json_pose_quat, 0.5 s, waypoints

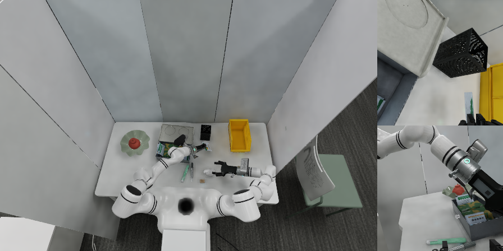R 294 -166 136, 19 94 -27, 97 -23 -11, 62. L 450 -99 115, 48 -54 -69, 22 -69 69, 2. Camera -195 -19 1421, 53 2 -85, 3 -100 -1
{"right": {"position": [0.294, -0.166, 0.136], "rotation": [0.406, -0.645, -0.470, -0.445], "gripper": 0.062}, "left": {"position": [0.450, -0.099, 0.115], "rotation": [0.343, 0.898, 0.198, 0.192], "gripper": 0.002}}

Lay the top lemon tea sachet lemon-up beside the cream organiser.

{"left": {"position": [0.451, -0.131, 0.072], "rotation": [0.351, 0.873, 0.274, 0.199], "gripper": 0.000}}
